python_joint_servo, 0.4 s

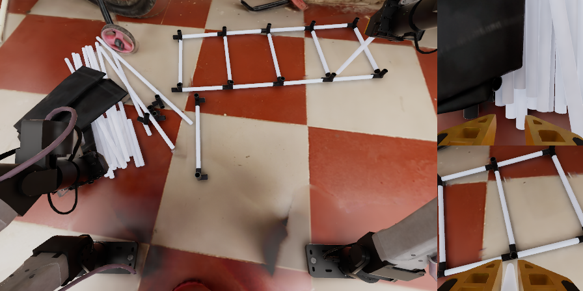R joints -10 115 107 -39 -4 2, 540 -390 213, 69 -3 -72, -14 -99 -9, 10. L joints -1 58 31 -41 -12 -26, 215 339 64, 37 20 -91, 46 -89 -1, 21. Camera 71 -4 558, 39 2 -92, 1 -100 -2
right.servo_j([-0.170, 2.002, 1.868, -0.682, -0.078, 0.030])
right.gripper.move(0.010)
left.servo_j([-0.026, 1.016, 0.534, -0.710, -0.202, -0.460])
left.gripper.move(0.021)

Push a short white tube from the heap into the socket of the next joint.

right.servo_j([-0.183, 2.021, 1.850, -0.651, -0.069, 0.014])
right.gripper.move(0.000)
left.servo_j([-0.016, 1.054, 0.476, -0.625, -0.188, -0.426])
